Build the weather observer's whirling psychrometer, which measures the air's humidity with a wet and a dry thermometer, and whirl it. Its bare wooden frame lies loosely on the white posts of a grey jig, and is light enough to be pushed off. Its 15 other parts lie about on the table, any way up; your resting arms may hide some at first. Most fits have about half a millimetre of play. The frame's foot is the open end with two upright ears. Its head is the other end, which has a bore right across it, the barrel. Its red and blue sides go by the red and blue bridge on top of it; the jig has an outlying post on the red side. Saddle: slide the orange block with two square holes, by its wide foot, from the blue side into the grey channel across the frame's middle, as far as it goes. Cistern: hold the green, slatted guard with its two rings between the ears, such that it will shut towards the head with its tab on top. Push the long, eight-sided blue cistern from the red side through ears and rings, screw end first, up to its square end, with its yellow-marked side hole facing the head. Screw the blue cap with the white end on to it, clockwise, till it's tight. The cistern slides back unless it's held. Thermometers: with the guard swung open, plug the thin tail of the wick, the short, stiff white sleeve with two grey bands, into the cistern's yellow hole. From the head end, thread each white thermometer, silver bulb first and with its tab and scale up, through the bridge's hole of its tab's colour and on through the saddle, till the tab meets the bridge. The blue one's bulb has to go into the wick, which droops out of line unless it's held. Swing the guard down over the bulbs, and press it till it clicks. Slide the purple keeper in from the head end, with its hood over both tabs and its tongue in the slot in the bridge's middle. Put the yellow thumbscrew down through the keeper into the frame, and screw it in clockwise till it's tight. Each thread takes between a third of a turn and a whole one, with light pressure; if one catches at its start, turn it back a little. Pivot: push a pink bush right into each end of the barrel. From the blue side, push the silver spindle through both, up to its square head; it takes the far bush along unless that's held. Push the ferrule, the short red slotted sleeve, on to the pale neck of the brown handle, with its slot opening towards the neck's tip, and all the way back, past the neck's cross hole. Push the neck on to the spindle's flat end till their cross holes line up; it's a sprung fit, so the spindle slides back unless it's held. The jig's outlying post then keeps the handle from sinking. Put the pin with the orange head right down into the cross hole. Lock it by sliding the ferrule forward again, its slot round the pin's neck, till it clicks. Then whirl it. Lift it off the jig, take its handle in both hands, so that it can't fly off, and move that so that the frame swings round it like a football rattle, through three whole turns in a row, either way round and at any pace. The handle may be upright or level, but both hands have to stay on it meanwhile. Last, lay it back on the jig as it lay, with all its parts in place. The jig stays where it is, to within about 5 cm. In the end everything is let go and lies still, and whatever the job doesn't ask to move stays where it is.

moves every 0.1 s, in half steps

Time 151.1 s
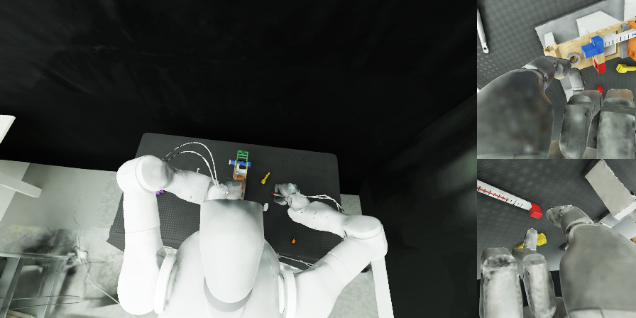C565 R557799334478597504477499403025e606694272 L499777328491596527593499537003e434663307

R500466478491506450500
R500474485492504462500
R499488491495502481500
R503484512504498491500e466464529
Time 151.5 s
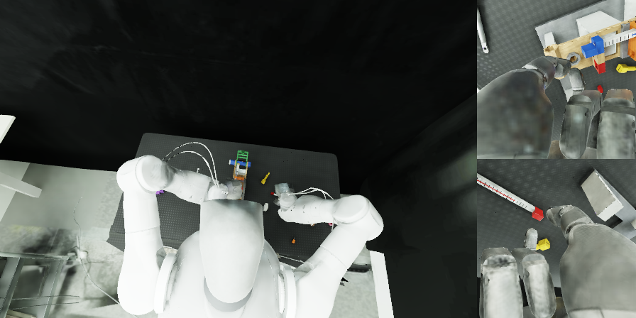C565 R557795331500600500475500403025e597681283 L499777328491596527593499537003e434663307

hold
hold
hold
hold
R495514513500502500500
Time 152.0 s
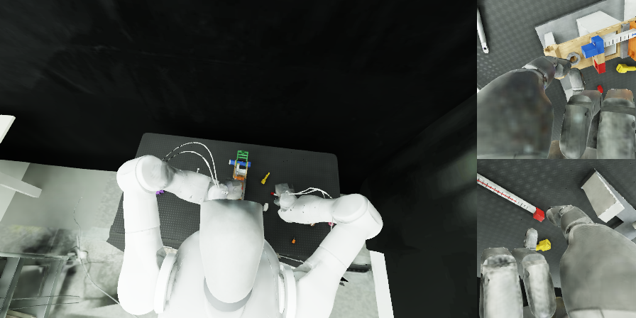C565 R557796332500600500474500403025e595681284 L499777328491596527593499537003e434663307

R486528527498504499500
R482536532
R482542532500502500500e450526535
R487540521e450520531
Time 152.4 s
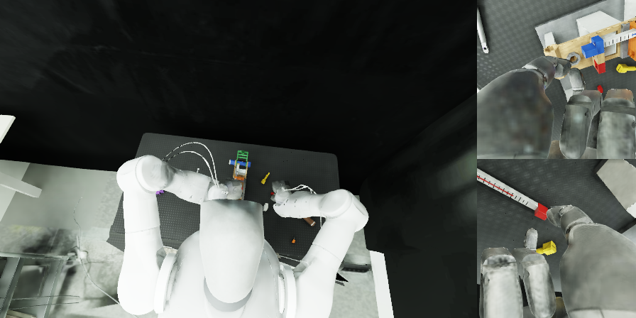C565 R554803338500600500472500404025e589686289 L499777328491596527593499537003e434663307

R488534512500500500500
R496528505
R497522501
R498516499e472502514
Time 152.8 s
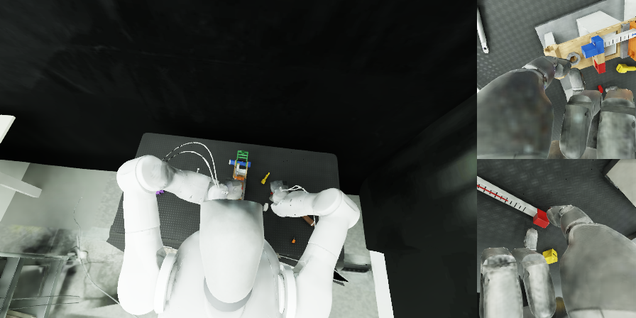C565 R553809339501600499471500404025e584690292 L499777328491596527593499537003e434663307

R498514499e467496516
R497508503
R499508502
R500506500
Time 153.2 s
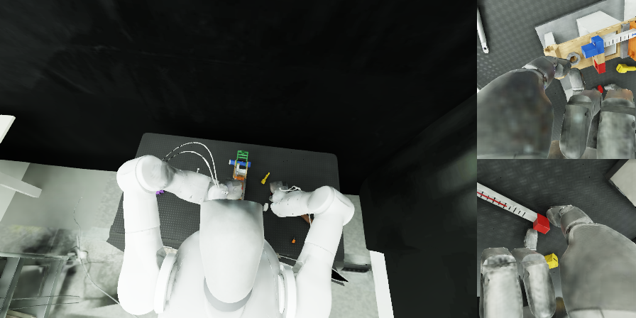C565 R553811339501600500471500404025e580690294 L499777328491596527593499537003e434663307

Re487496505
Re487494505
R497498503
hold
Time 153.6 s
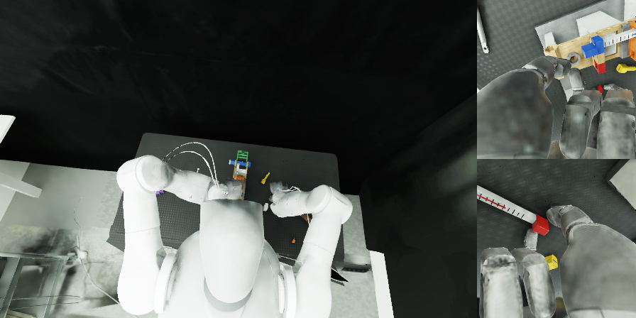C565 R553811339500600500471500404025e579690295 L499777328491596527593499537003e434663307

hold
hold
R499502502500500500490
R497504503500500500490
R497504501
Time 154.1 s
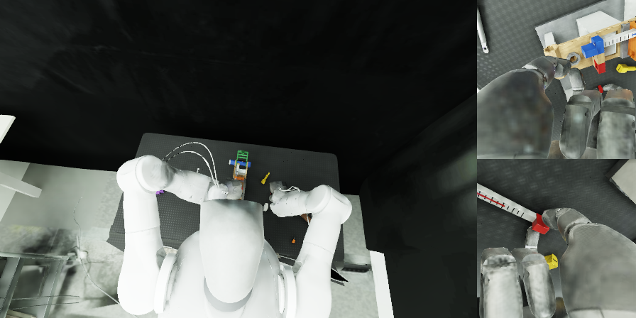C565 R553811340500600500471500404014e578690295 L499777328491596527593499537003e434663307

Re474492511
R498502499e469490513
R495500502500498500486
R499500502500500500486
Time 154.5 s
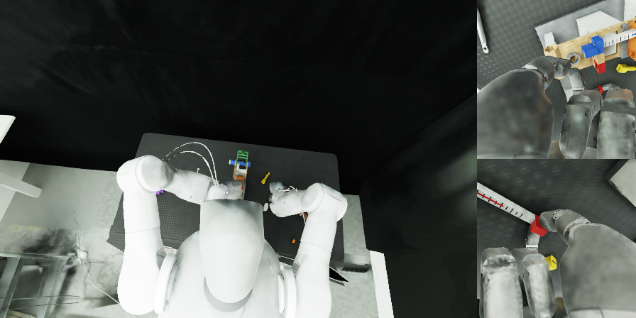C565 R552812340500600499471500404007e575689296 L499777328491596527593499537003e434663307

hold
hold
hold
hold
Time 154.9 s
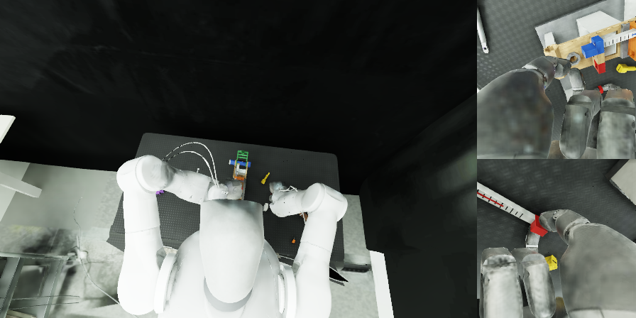C565 R552812340501600499471500404007e575689296 L499777328491596527593499537003e434663307

hold
hold
hold
R500476500 L505498515495496502516
R500452500 L510494528490490502516
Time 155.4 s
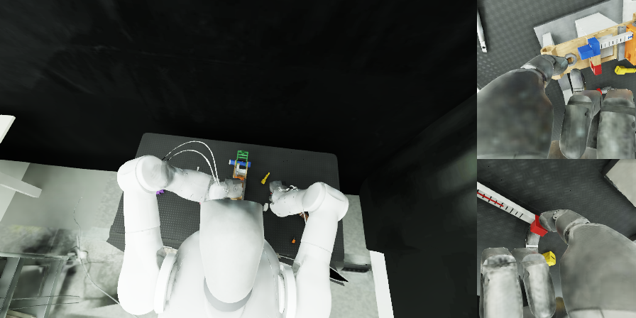C565 R552808339500600500472500404007e574686296 L500776330489596524592500539013e434663307

R485436489501484498496 L518490545484482502508
R470432474502466501496e471420503 L523490558479476504500
R455436463502452501496e457422504 L531488570476472505500
R444442457503444499496 L535486578472470505500
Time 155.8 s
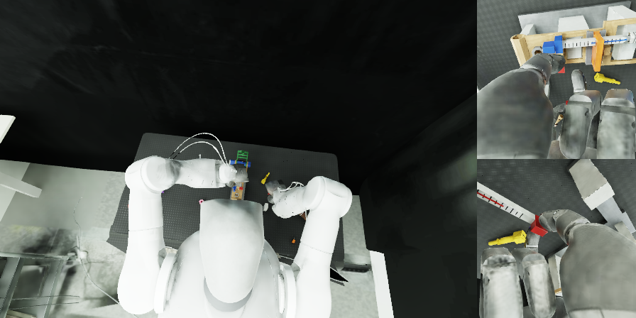C565 R545795333500600500499500400007e570671296 L505774344483598505582511556017e439667308

R440452453502442501496 L536486580470468505500
R440458453502442501496 L537486581470466505500
R440462453502440501496 L530490563476474505500
R440466451502438501496e498470488 L524492545481482503500
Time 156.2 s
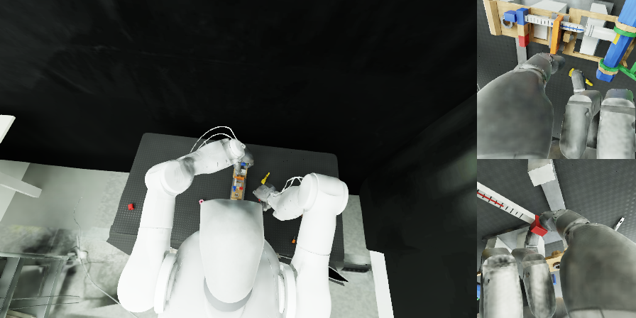C565 R533787324499600501537502407007e564662295 L511771359481597484569525568017e449675309

R440470451502438501496e511478489 L513496521490490502500
R442474452502442501496 L506502500
R439478450500440500496 Le488512502
R437482449500438500496e496492498 Le487514501
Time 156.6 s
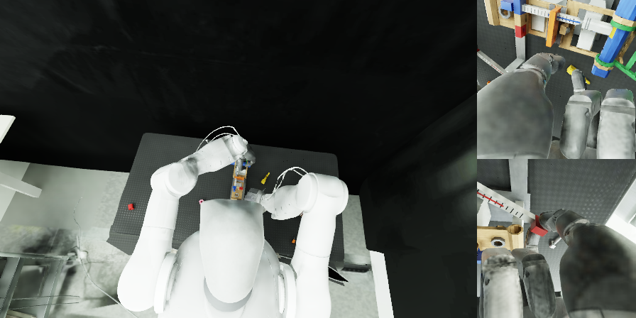C565 R518781312498600501579502438007e561658294 L513770361481596479566528570017e452679309

R439488448502438501496e508504501
R440494451502440501496
R449508461502448501496
R458520471502458501496e501534513
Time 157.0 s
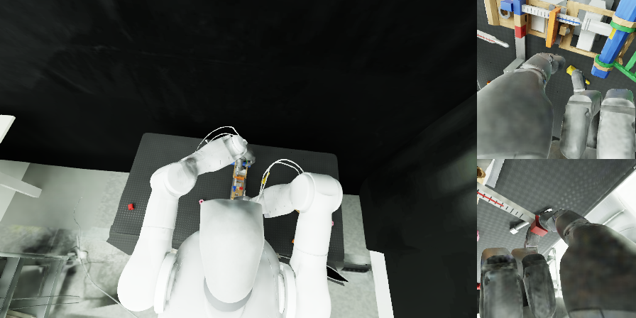C565 R507781303497600502597504476007e558660295 L513770362481596479566528570017e451679309

R478524491500478500496e529542512
R498524510 Le488512502
R503514508 Le488512502
Re511508500
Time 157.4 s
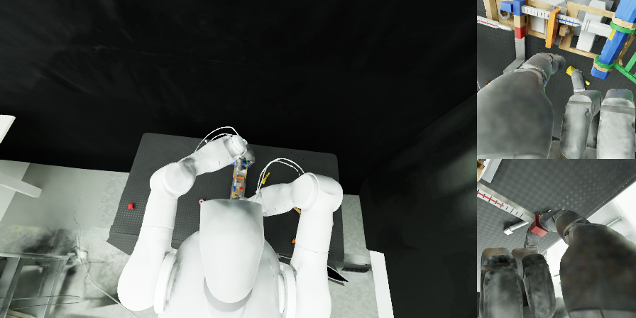C565 R505785303496600501598504481007e561665297 L512770362481596479566528570017e450681309

Re511504500
hold
hold
hold
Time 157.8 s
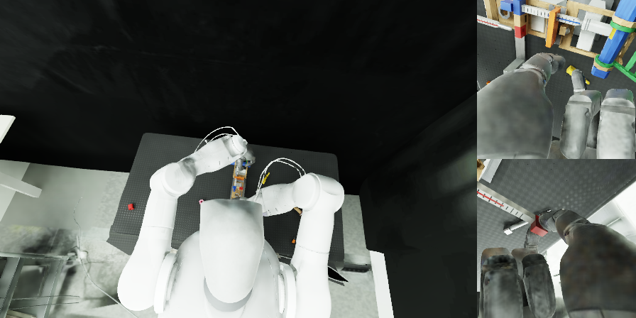C565 R505785303496600501598504481007e563666296 L513770362481596479566528570017e450681309

hold
hold
R499500502500498500496
R498500506500496500496
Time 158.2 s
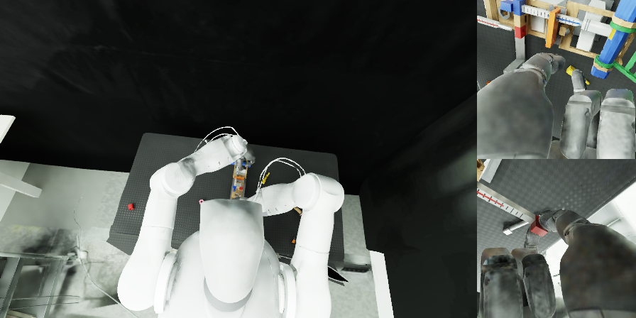C565 R505785304497600501598504482007e563666296 L513770362481596479566528570017e450681309

R498500506
R499498502e515506500
Re516506498
hold
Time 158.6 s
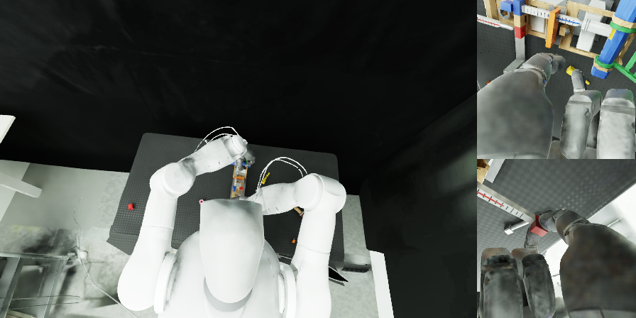C565 R505784304496600501598504483007e564667296 L513770362481596479566528570017e450681309

hold
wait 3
R501502503
R501502507
R502500505
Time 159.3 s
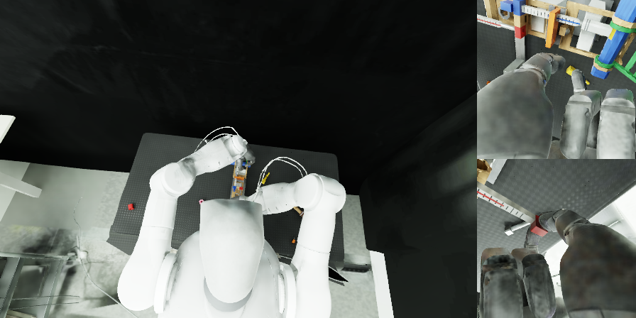C565 R505785305497600501598504483007e564667296 L513770362481596479566528570017e450681309

Re512506498
Re511506500
hold
hold
